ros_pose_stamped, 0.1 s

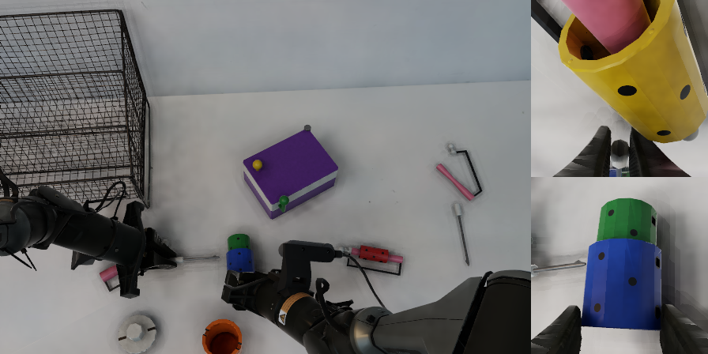R 259 10 31, 57 49 -65, 9 -83 -55, 43. L 300 134 22, 1 -58 -82, 100 1 1, 9. Camera 10 -6 783, 49 -3 -87, -6 -100 0
right_pose: {position: {x: 0.2590, y: 0.0097, z: 0.0311}, orientation: {x: -0.908, y: 0.048, z: -0.300, w: 0.287}}
right_gripper: {position: 0.0429}
left_pose: {position: {x: 0.3002, y: 0.1342, z: 0.0224}, orientation: {x: 0.671, y: 0.677, z: -0.210, w: 0.216}}
left_gripper: {position: 0.0089}

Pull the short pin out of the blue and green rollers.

right_pose: {position: {x: 0.2588, y: 0.0098, z: 0.0310}, orientation: {x: -0.908, y: 0.047, z: -0.300, w: 0.287}}
right_gripper: {position: 0.0338}
left_pose: {position: {x: 0.2944, y: 0.1335, z: 0.0254}, orientation: {x: 0.674, y: 0.674, z: -0.214, w: 0.213}}
left_gripper: {position: 0.0043}
